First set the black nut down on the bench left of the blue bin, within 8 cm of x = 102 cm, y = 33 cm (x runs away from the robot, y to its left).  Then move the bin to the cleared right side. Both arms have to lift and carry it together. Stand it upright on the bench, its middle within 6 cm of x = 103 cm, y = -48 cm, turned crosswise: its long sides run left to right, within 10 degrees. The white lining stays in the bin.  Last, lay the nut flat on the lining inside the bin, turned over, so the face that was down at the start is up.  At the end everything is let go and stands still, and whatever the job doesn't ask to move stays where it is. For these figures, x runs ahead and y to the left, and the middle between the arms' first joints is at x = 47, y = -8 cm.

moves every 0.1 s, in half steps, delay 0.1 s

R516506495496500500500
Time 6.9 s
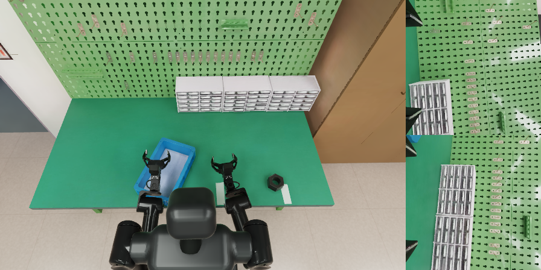C555 R530805430486500599599495514108e560799289 L440781426499481598599510503107e435801285

R532510490491500500500
R554514483489502499500e561488487
R562516480488502498500e575484485
R563520478486500497500
R563516478486502497500
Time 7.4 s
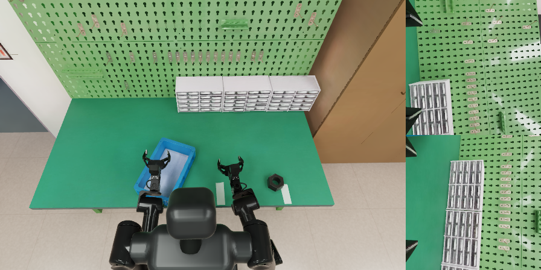C555 R542809426487511599599497513108e569797286 L440781426499481598599510503107e435801285

R567518479486502497500
R565516479485502499500e548482482
R567518479485502499500e545480483
R566514480486500497500
R567518479486502497500
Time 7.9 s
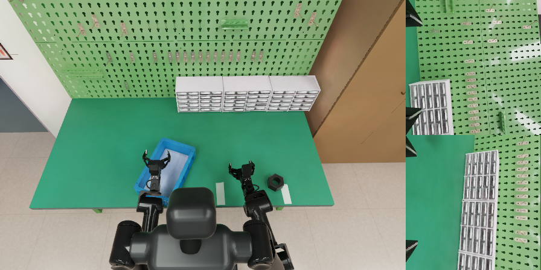C555 R558814420488526596599498513108e579793281 L440781426499481598599510503107e435801285

R567516479486502497500
R565518479485502499500
R566514480487502500500
R566514480487502500500
R569516479486502497500
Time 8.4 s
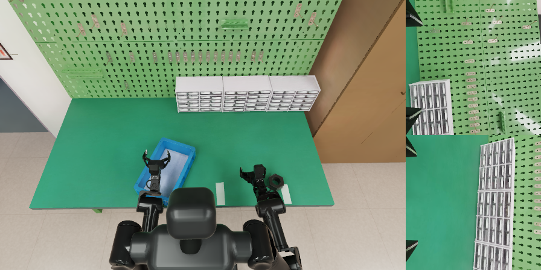C555 R574819415489538592599499512108e587789278 L440781426499481598599510503107e435801285

R567516479486502497500
R567518479485502499500
R567520479485502499500
R569518479486502497500
R567518479484502496500
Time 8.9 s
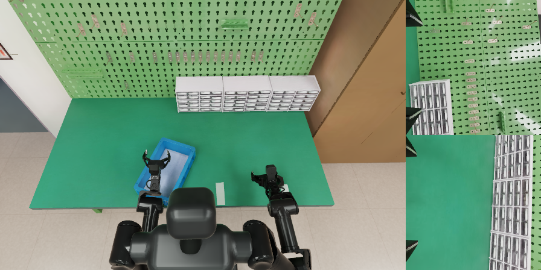C555 R590824409491550586599500511108e594784277 L440781426499481598599510503107e435801285

R566516482485502499500
R541508490491502500500
R537508490494502499500
R535510489492500498500
R540510489492500498500
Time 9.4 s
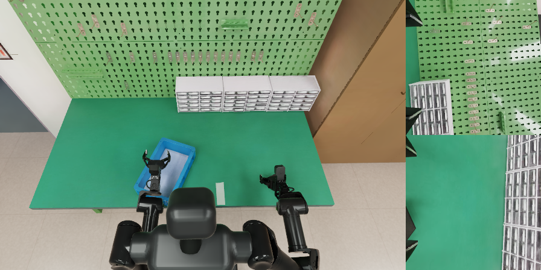C555 R602828405492559580599500510108e598780277 L440781426499481598599510503107e435801285

R529504492494500499500
R524504492
R519504494496500500500
R518504496
R517500498498502499500
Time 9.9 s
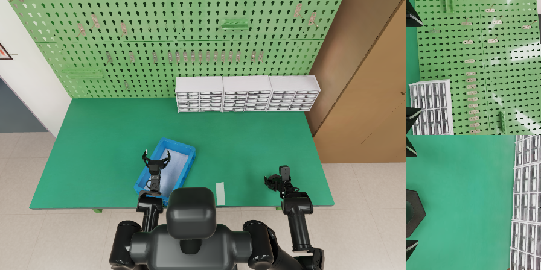C555 R607829403492562578599500510108e601778278 L440781426499481598599510503107e435801285

R517500498498502499500
R516502495496500500500
R513502496
R509498500
R504498502
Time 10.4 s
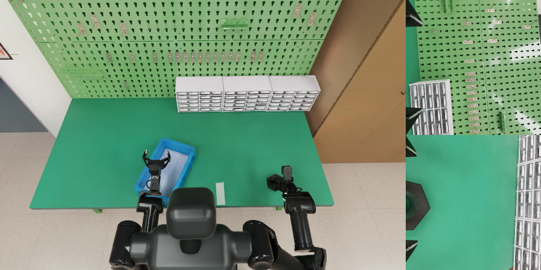C555 R610830402492564576600500510108e602777278 L440781426499481598599510503107e435801285

R504496502
R502496501
R502498501
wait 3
R507508499500510500500
R511516497500518500500
R505536494500520500500
R506548492500520500500
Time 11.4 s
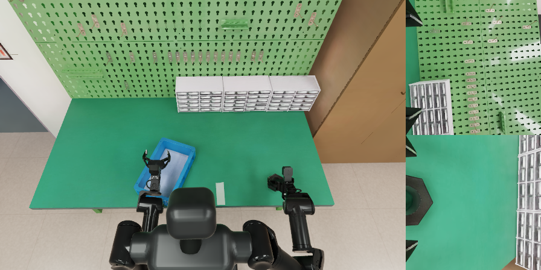C555 R613833402501564577600499499108e599779278 L440781426499481598599510503107e435801285

R499538493499512502500
R497532494
R497532496
R493540492
R494530495
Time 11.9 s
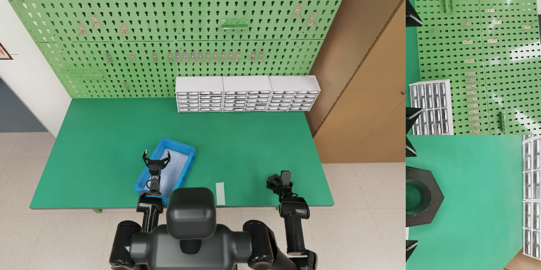C555 R613842400505564577600499494108e595783277 L440781426499481598599510503107e435801285

R496524495
R496520495
R495520497
R495518497
R495518497
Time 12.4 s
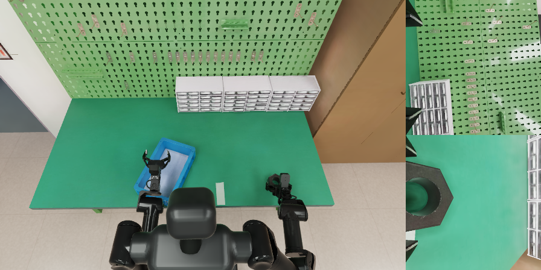C555 R613847399505564577600499494108e594784277 L440781426499481598599510503107e435801285

R495518497
R495512497
R496506500499500502462
R496504500500500500462
R496504500500500500470
